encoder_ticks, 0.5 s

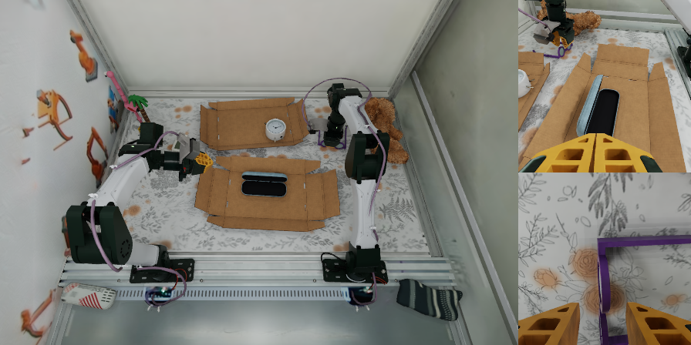R joints 5 142 130 -75 0 -76, 488 -280 47, 4 -1 -100, 98 -18 4, 30. L joints -4 81 58 -44 68 64, 276 149 213, 13 -94 -32, -99 -14 1, 0. Camera -179 -1 946, 50 0 -87, 0 -100 0
2104,3663,3522,1191,2052,1183,30,2006,2965,2711,1549,2823,2771,0

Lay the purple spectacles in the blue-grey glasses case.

2104,3689,3529,1202,2051,1182,24,2006,2965,2711,1549,2823,2771,0
